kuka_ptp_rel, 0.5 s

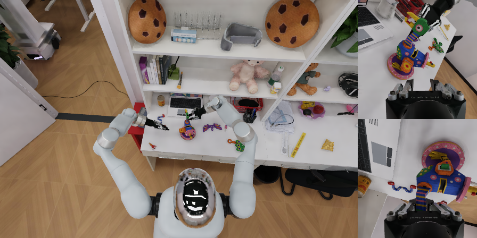R joints 22 76 -98 37 -109 -20 63, 647 -12 160, -4 71 -70, -97 -20 -15, 22. L joints -27 -51 110 -56 -104 17 70, 552 141 180, -5 -85 -53, -70 -35 62, 38. Camera -86 42 1442, 49 1 -87, 0 -100 -1

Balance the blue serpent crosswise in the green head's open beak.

R: PTP_REL {A1 0.01, A2 0.06, A3 0.00, A4 -0.14, A5 -0.18, A6 0.31, A7 -0.03}
R: GRIP(35.6)
L: GRIP(38.6)
